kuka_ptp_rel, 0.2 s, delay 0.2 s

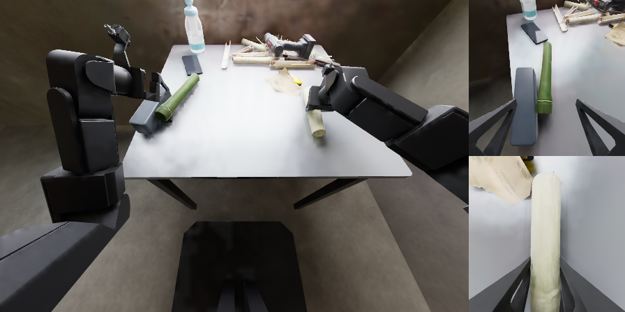R joints -51 40 58 -92 -56 -48 74, 646 -275 24, 40 -5 -91, -11 -99 0, 39. L joints 27 -23 2 110 33 -4 -88, 603 272 138, 72 -19 -67, -25 -97 0, 99. Torso joints 140. Base. Camera 218 24 396, 50 0 -86, 0 -100 0

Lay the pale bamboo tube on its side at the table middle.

R: PTP_REL {A1 -4.76, A2 0.99, A3 4.05, A4 -1.17, A5 -2.92, A6 -2.38, A7 -0.83}
R: GRIP(0.0)
L: GRIP(99.1)
